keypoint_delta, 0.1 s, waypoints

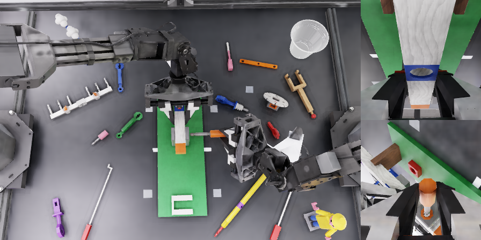R 90 734 182, -49 62 61, 2 71 -70, 16. L -11 735 218, 1 87 -49, 100 1 4, 24. Camera 800, -1 96 29, 100 1 0

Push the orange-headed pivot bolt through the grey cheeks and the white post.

R487499500500512487500490509 L499501502478499496526500498
